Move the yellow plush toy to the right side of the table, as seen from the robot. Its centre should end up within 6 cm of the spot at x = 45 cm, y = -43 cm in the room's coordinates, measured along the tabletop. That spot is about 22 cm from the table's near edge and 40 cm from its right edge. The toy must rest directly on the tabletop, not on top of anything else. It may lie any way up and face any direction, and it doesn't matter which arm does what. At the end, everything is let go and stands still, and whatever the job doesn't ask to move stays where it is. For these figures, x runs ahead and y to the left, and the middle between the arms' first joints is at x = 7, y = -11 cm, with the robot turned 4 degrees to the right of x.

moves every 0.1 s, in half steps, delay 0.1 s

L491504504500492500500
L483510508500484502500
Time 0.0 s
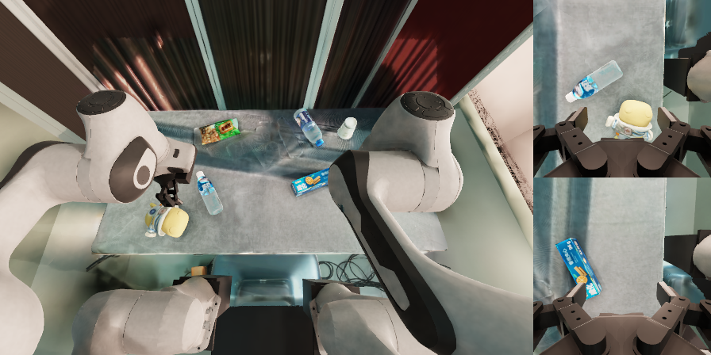C567 R558647300502600499497499400085e555560183 L436649303500600494493494400085e429560189

L467518516501470504500
L454528521501458506500
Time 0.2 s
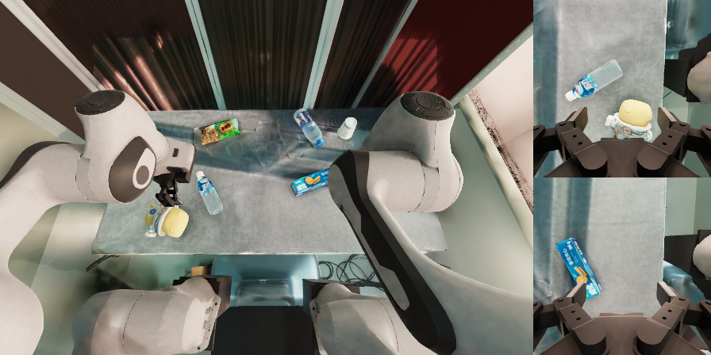C567 R558647300502600499497499400085e555560183 L436649303500600494497494400085e429560190

L444540525502450508500
L440548526500446508500
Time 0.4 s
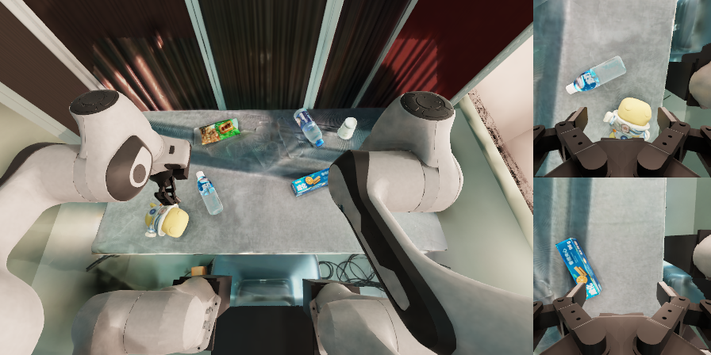C567 R558647300502600499497499400085e555560183 L433650305500600495507495400085e431559191

L438552527498446511500
L440554524496446511500
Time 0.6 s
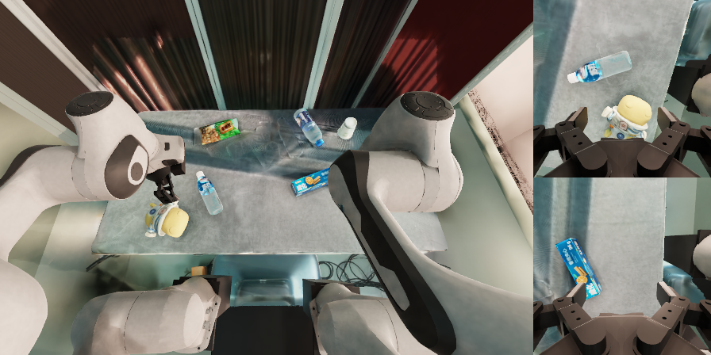C567 R558647300502600499497499400085e555560183 L428653307500600496524496403085e433558194

L442554524496446511500
L442556524496446511500
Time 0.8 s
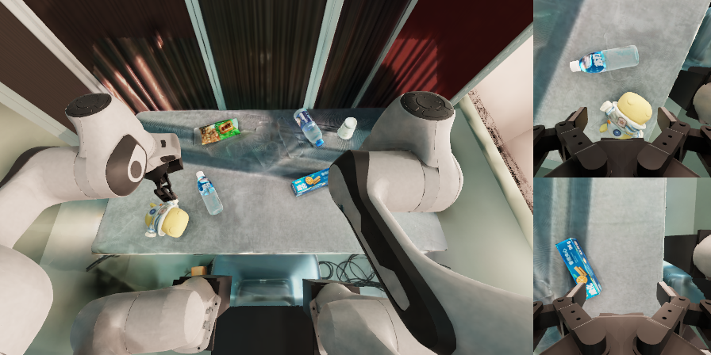C567 R558647300502600499497499400085e555560183 L425655309499600496534496406085e434557196

L444556525496446511500
L444556525496446511500
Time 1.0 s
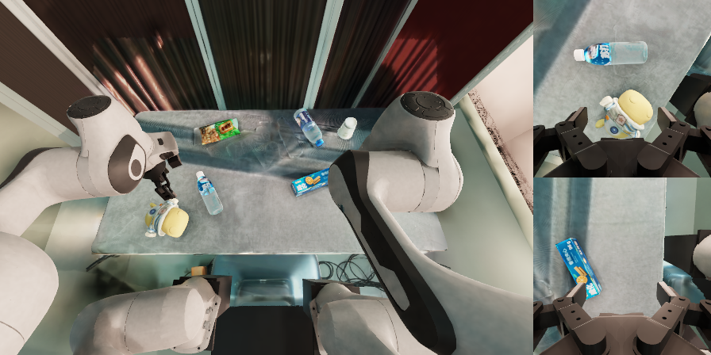C567 R558647300502600499497499400085e555560183 L420659310497600495549497413085e435556201

L446558525494446512500
L446558525494446510500
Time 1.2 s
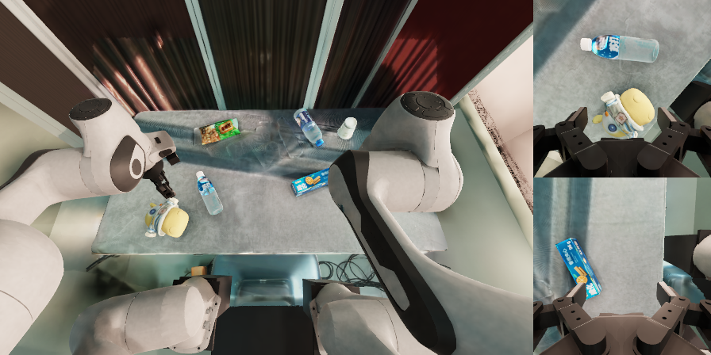C567 R558647300502600499497499400085e555560183 L416663312496600494561498421085e435554205

L451560526494446510500
L453558527494448510500
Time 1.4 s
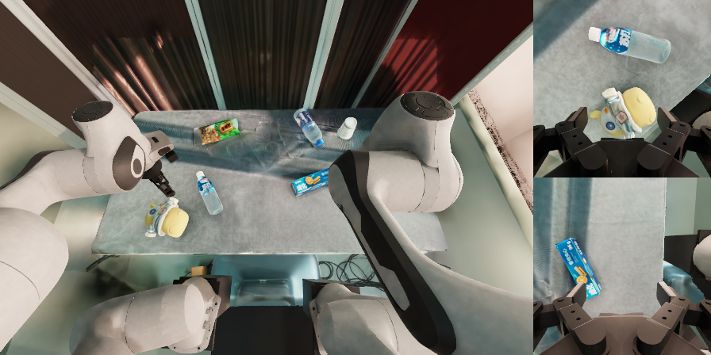C567 R558647300502600499497499400085e555560183 L413666313496600493571498430085e435554210

L464548523494462508500
L470544521494468508500
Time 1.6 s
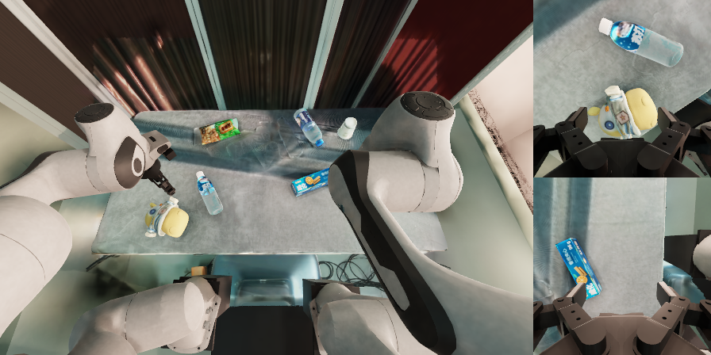C567 R558647300502600499497499400085e555560183 L410670314495600491579498438085e435553215

L475538518493470506500
L477536516496472507500
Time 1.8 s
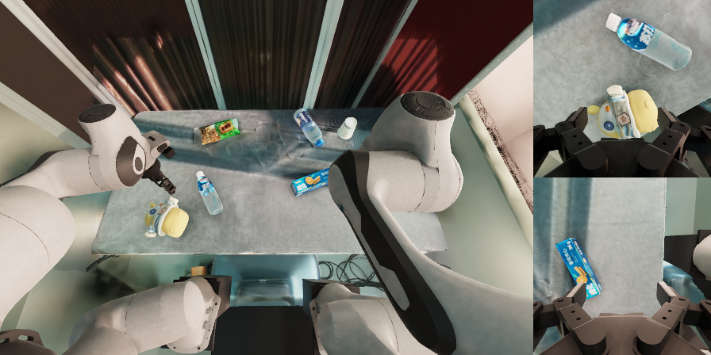C567 R558647300502600499497499400085e555560183 L409672315495599490582498443085e434553217

L479534515495476505500
L480528513497482505500
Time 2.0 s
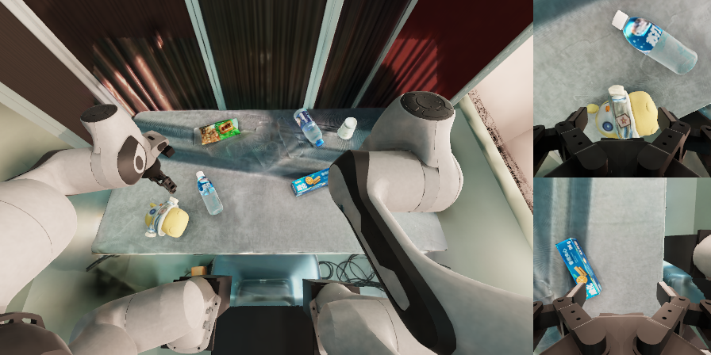C567 R558647300502600499497499400085e555560183 L408674315495599489586498448085e434552220

L482526510497484505500
L482526510497484505500
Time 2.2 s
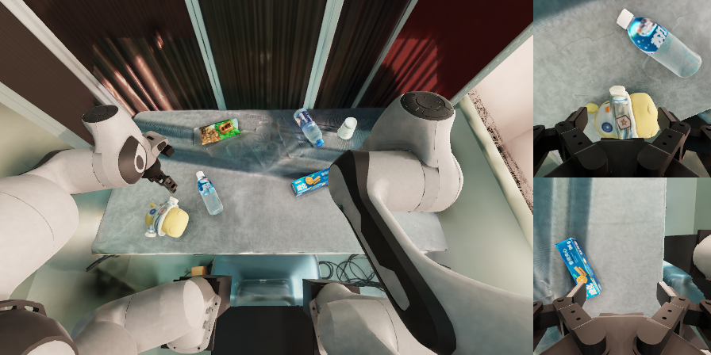C567 R558647300502600499497499400085e555560183 L407675316496599489588498453085e433552223

L484526510495484505500
L484528510495484505500
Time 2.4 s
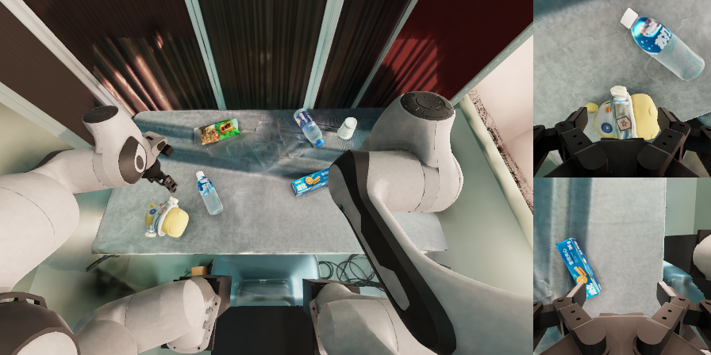C567 R558647300502600499497499400085e555560183 L407676316496599488589498455085e433552224

L486522509497488505500
L488518509497492505500
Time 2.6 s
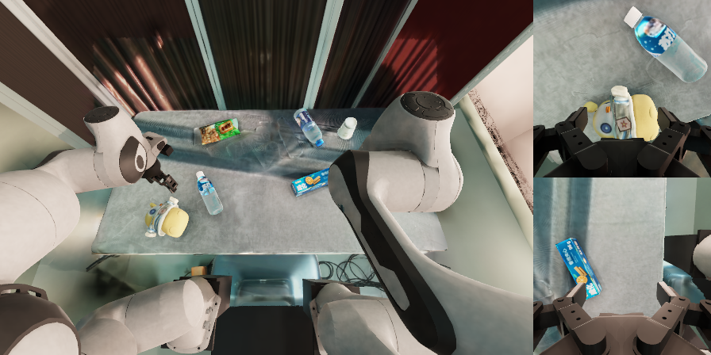C567 R558647300502600499497499400085e555560183 L406677316496599487591499459085e433552225

L491514506499496504500
L491510506
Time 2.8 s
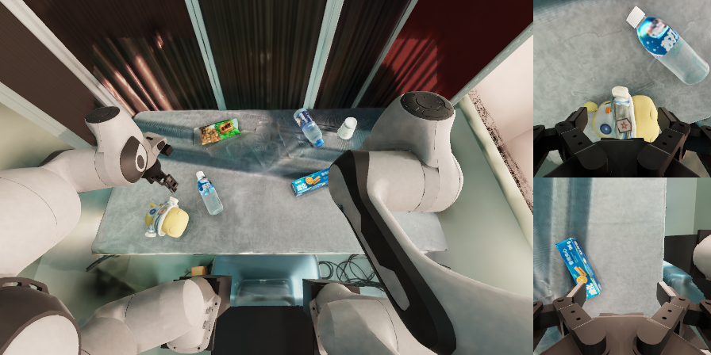C567 R558647300502600499497499400085e555560183 L406678316496599487592499460085e432552226

L491510506
L491510504
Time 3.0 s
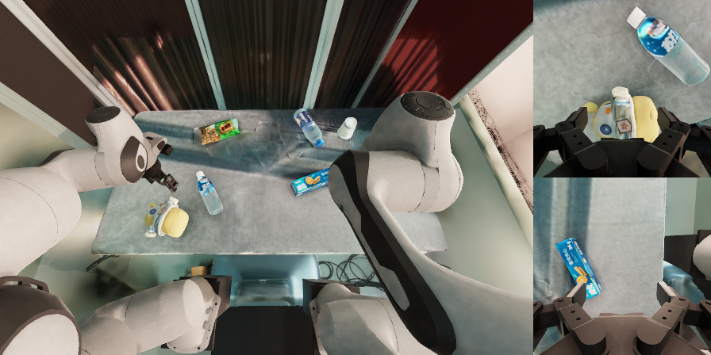C567 R558647300502600499497499400085e555560183 L406678317495599487592499460085e432552227

L493510504
L497508503
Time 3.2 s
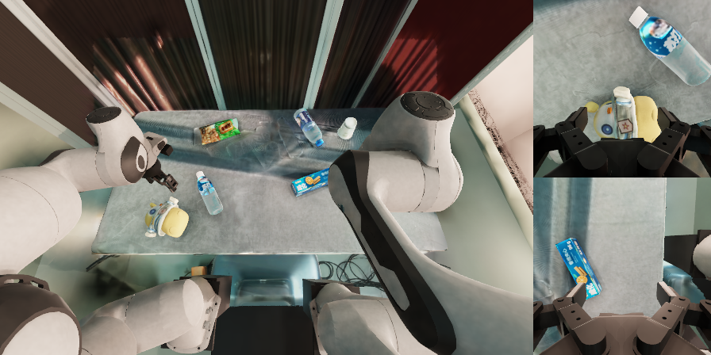C567 R558647300502600499497499400085e555560183 L405679317495599487592500461085e432552227

L499504502
hold
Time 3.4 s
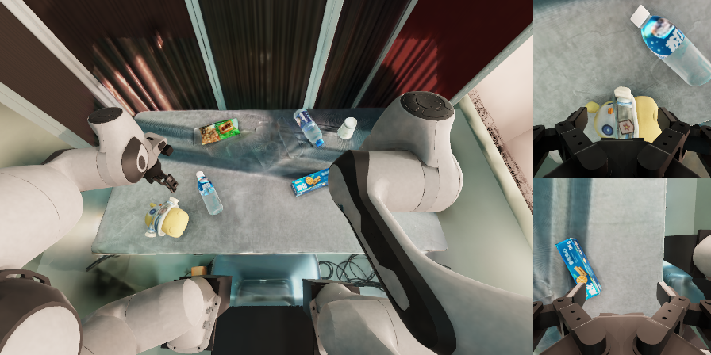C567 R558647300502600499497499400085e555560183 L405680317494599487592500461085e432552228

hold
hold
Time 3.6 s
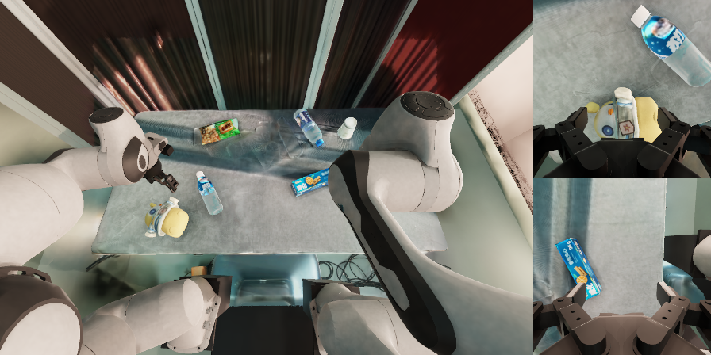C567 R558647300502600499497499400085e555560183 L405680317494599487592500461085e432552228

hold
hold
L499524496500500500478
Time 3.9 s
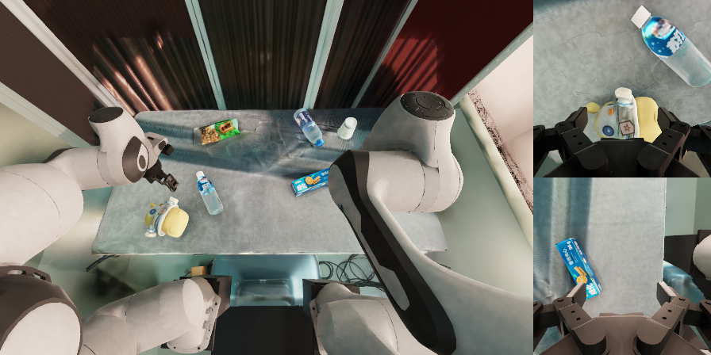C567 R558647300502600499497499400085e555560183 L405680317494599487592500461085e432552228

L496548493500502500478
L495576489498502500481
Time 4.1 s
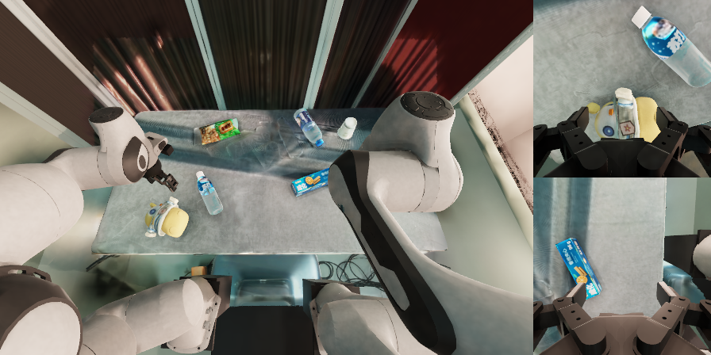C567 R558647300502600499497499400085e555560183 L405680318494599487592500461077e431552229

L496596484498502499491
L497606480
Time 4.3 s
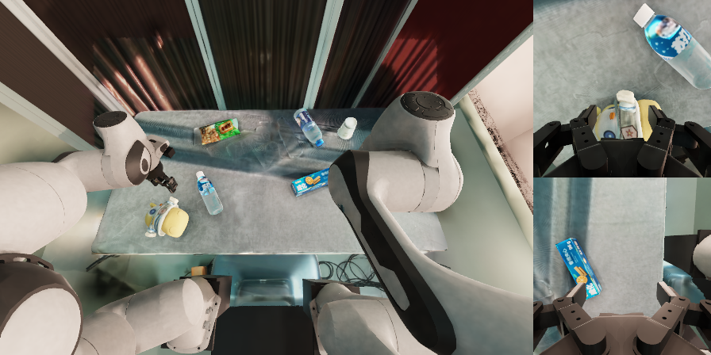C567 R558647300502600499497499400085e555560183 L404686317494599487592501460063e430553234

L497608480
L497598480
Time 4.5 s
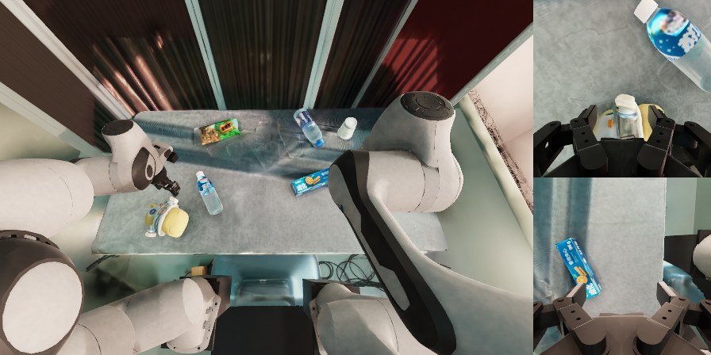C567 R558647300502600499497499400085e555560183 L404692316494599487591500460063e428553238

L496586482
L497564486
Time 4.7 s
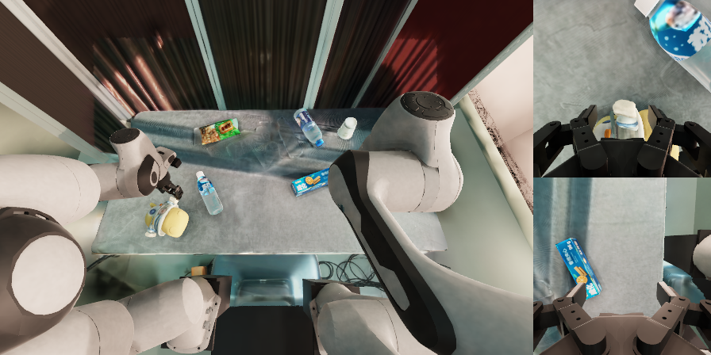C567 R558647300502600499497499400085e555560183 L404701315494599486591500459063e426555244

L495546489
L496528491
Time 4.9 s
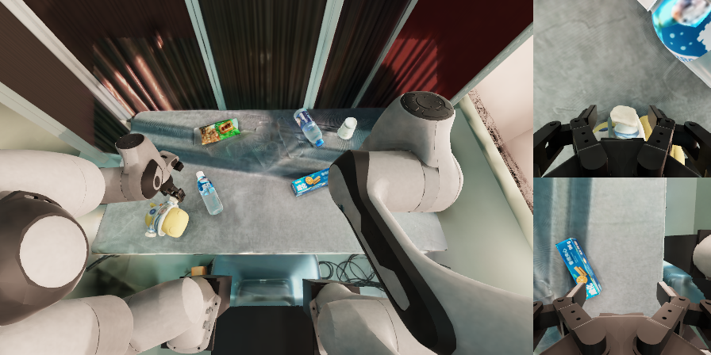C567 R558647300502600499497499400085e555560183 L404705315494599486591499459063e424556248

L494516491
L494510493
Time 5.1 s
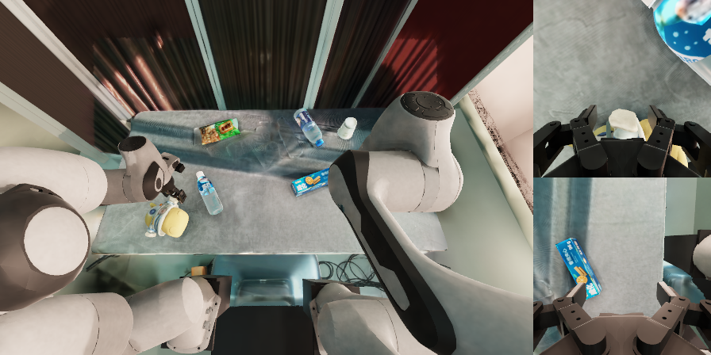C567 R558647300502600499497499400085e555560183 L404706315495599486591499459063e424556249

L494506493
L494504493502500501460
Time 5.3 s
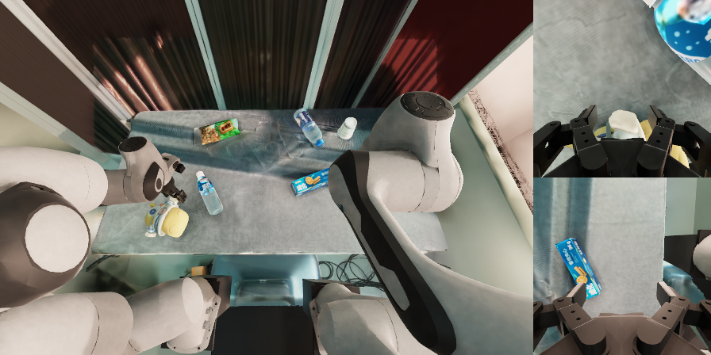C567 R558647300502600499497499400085e555560183 L404707315495599486591499459063e424557249

L494504493500500502460
L496504491500500502460
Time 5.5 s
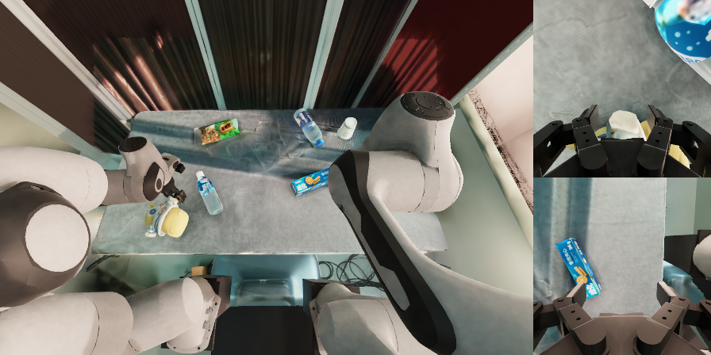C567 R558647300502600499497499400085e555560183 L404707315494599486591500459050e424557250

L498504490500500500460
L501502494500500500460
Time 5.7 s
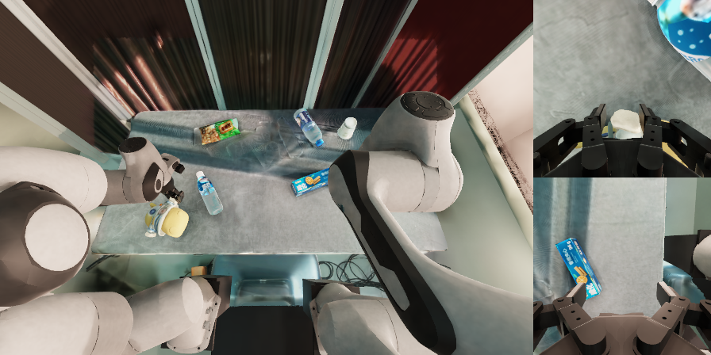C567 R558647300502600499497499400085e555560183 L403707314494599486591500459036e423557250

L503502495500500500468
L503502495500500500469
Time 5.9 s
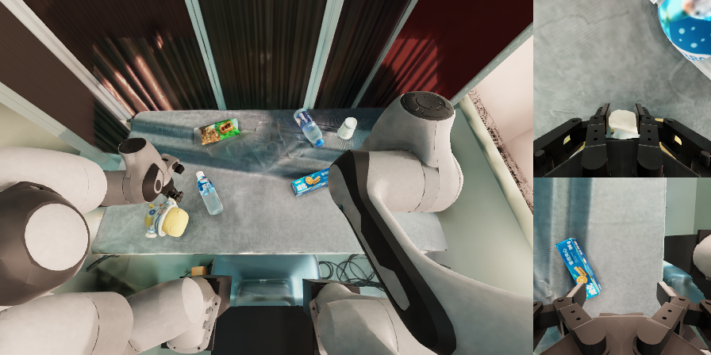C567 R558647300502600499497499400085e555560183 L403707314494599486591500459030e423557250

L503502495500500500470
L503500495500500500470
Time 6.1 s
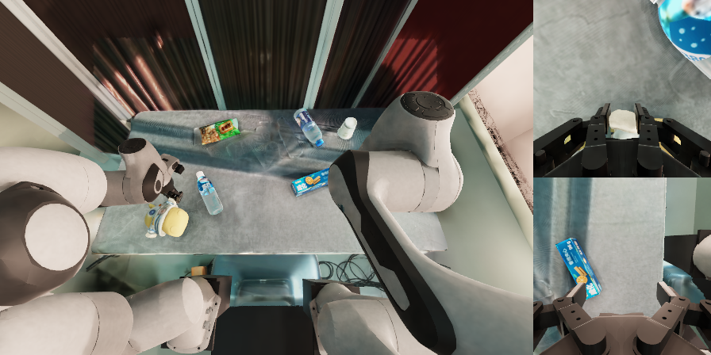C567 R558647300502600499497499400085e555560183 L403707314494599486591500459029e423557250

L503500495
L503500495
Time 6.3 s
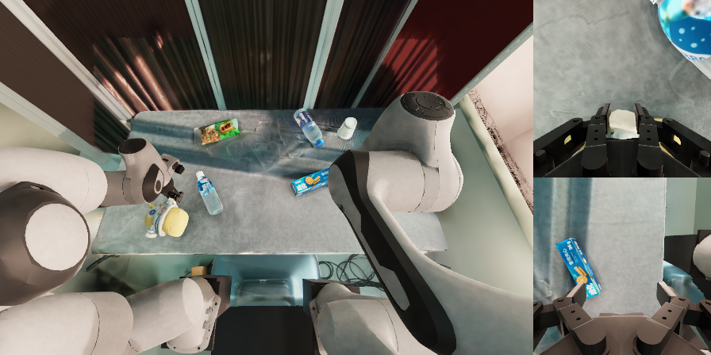C567 R558647300502600499497499400085e555560183 L403707314494599487591500459029e423557249

L503500495
L501500496
L501496496
L501492496
L501466498
L500440498
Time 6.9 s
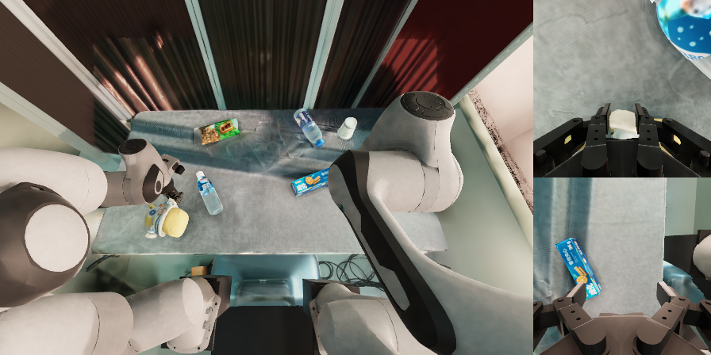C567 R558647300502600499497499400085e555560183 L403707314494599487591500459029e424556249

L508398498
L515360503
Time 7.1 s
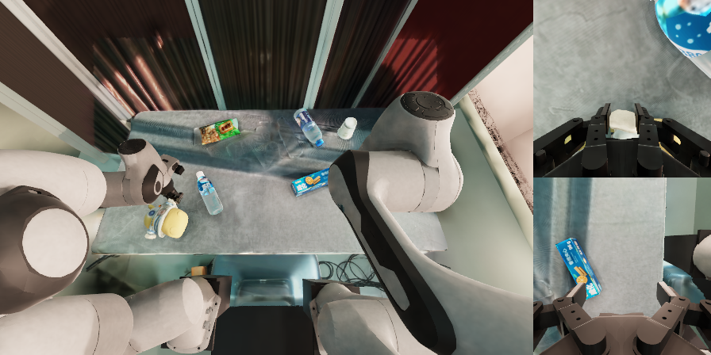C567 R558647300502600499497499400085e555560183 L403706313493599486591500459029e425556247

L535350502
L551354500
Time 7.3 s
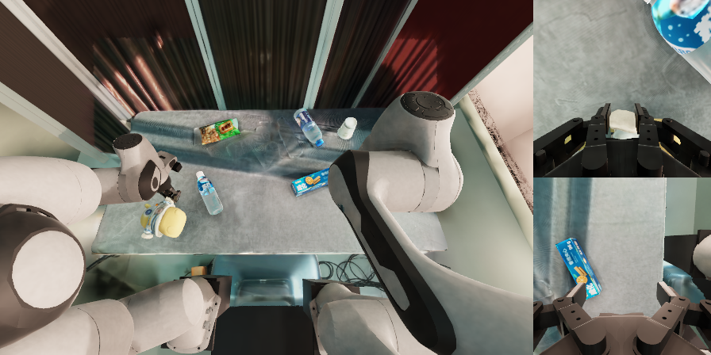C567 R558647300502600499497499400085e555560183 L404698313493599485592501461029e427554240

L545394500
L533432499501504496490
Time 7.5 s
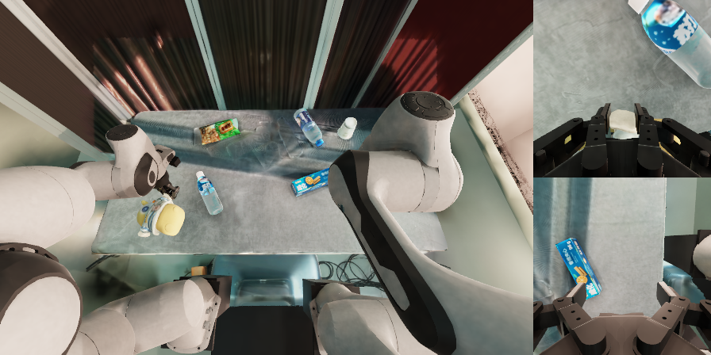C567 R558647300502600499497499400085e555560183 L406689313492599486592502461029e430553232

L518464496
L512480497499502494490
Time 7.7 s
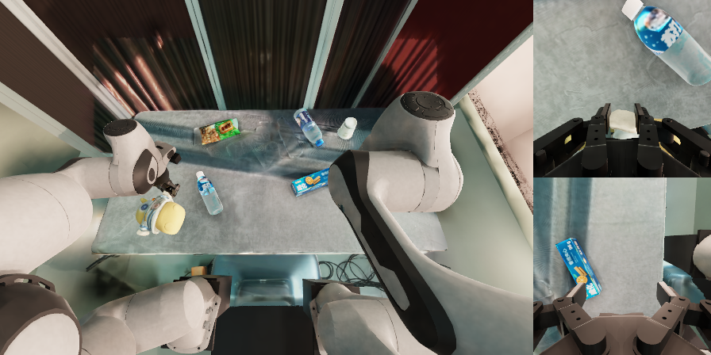C567 R558647300502600499497499400085e555560183 L408684313491599488592503460029e432552227

L510486500497502495490
L509484504499502494490
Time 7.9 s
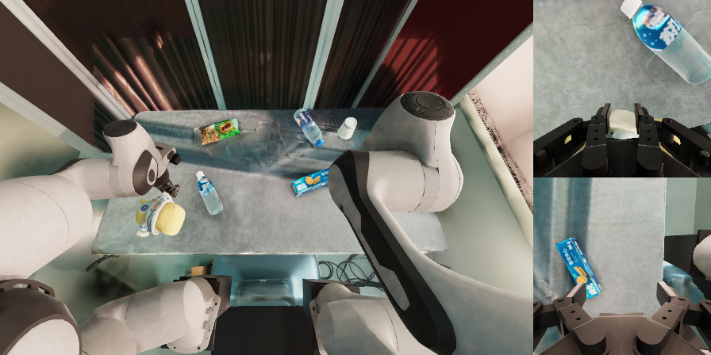C567 R558647300502600499497499400085e555560183 L409685312492599487592502460029e432552226

L508482506
L504482507
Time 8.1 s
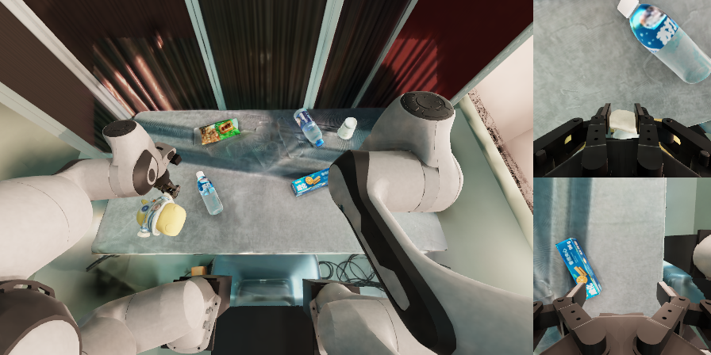C567 R558647300502600499497499400085e555560183 L410684312493599487591501460029e433552226

L499486506
L495492505
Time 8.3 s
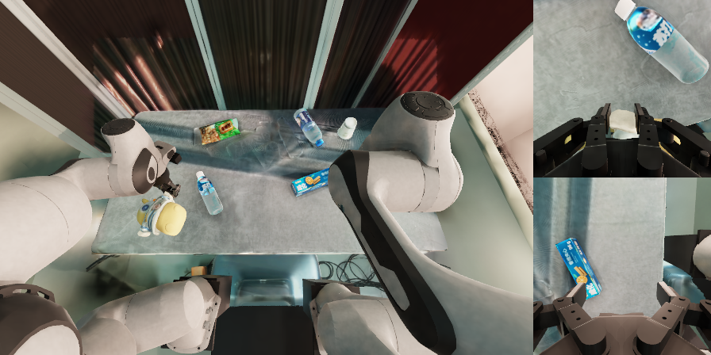C567 R558647300502600499497499400085e555560183 L410683312494599487591500459029e433552225

L495498503
L496502501
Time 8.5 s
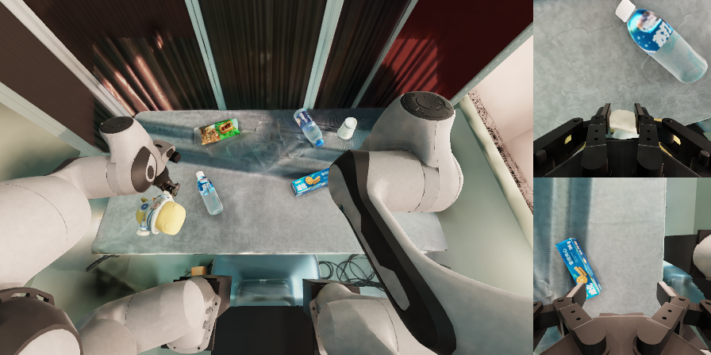C567 R558647300502600499497499400085e555560183 L410682313494599487591500459029e433552225

hold
L500504500
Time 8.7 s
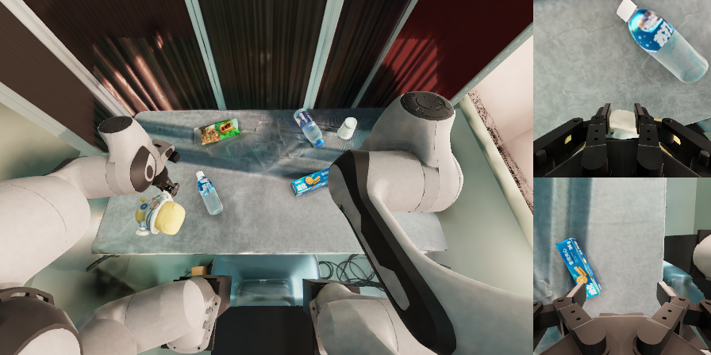C567 R558647300502600499497499400085e555560183 L409682313494599487591500459029e433552225

L502504501
L500504502
L500504502
L500504500
L500504502
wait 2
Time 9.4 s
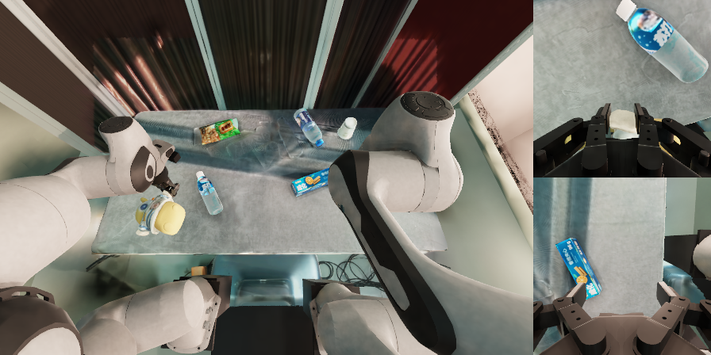C567 R558647300502600499497499400085e555560183 L410682312494599487591500459028e433552225

hold
hold
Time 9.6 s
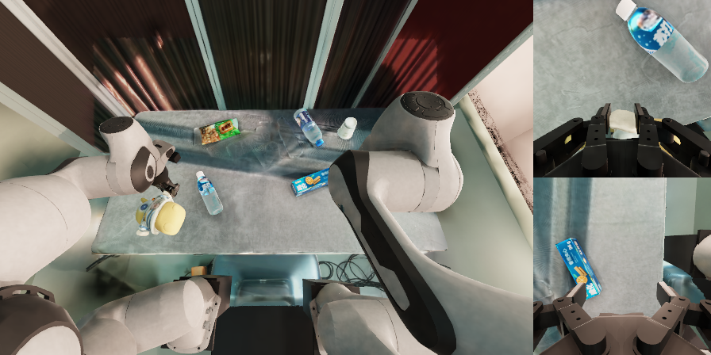C567 R558647300502600499497499400085e555560183 L410682312494599486591500459028e433552225

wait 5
R520498499 L522500499500504500490
R541498499 L545500498500510500490
R567496499 L573500495500518500490
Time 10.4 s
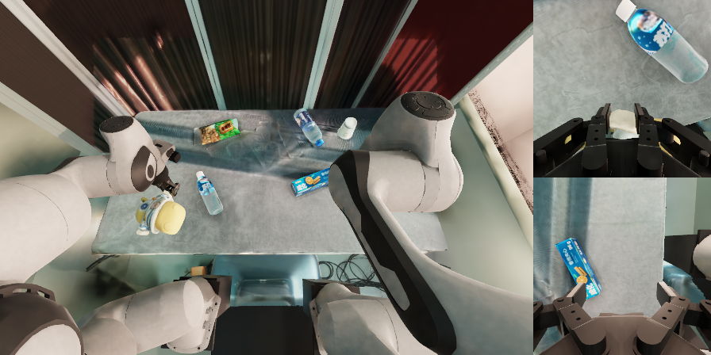C567 R559647300502600499496499400085e555560183 L411682313494599487591500458028e433552225

R590496498 L593500493500524500490
R600496497 L600500487500526500490
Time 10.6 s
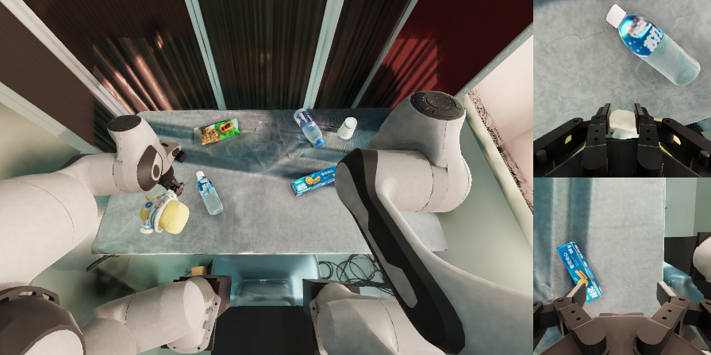C567 R564647300502600499496499400085e555560183 L417682314493599487588500453028e434552225

R602496499 L600500481500528500490
R600496499 L597498477500528500490
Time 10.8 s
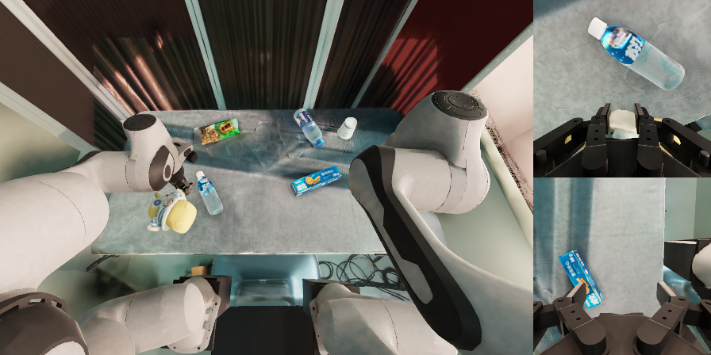C567 R572646299502600499495499400085e555560183 L426683314493599487584499446028e435552225

R599496502 L593496476500528502490
R599498502 L591494477502528501490
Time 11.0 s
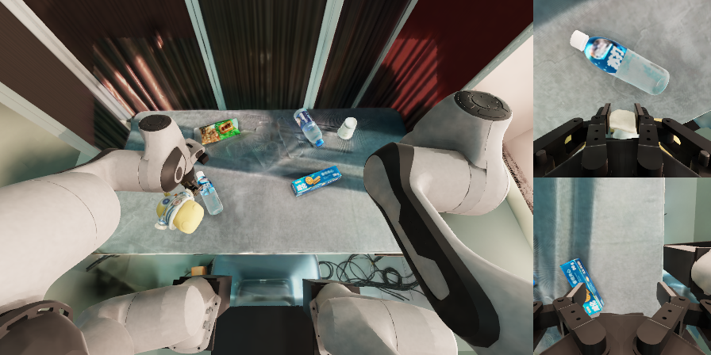C567 R578646299501600500495500400085e554560183 L433683314492599487580499440028e436552225

R599500504 L591492477502526501490
R599500504 L589492477502526501490
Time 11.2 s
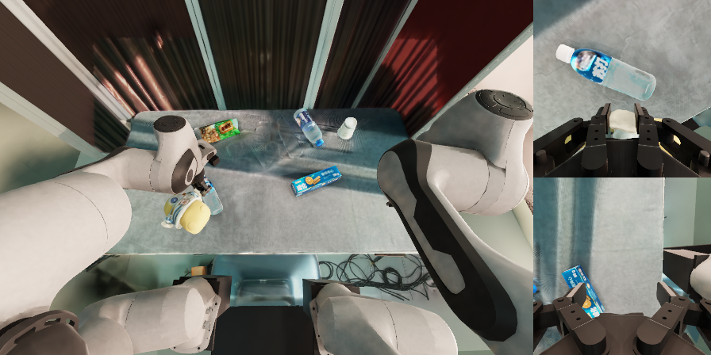C567 R585645299501600500495500400085e555560184 L441683314491599488576499435028e436552224

R602500505 L589492477502526501490
R604500505 L590492481502526501490
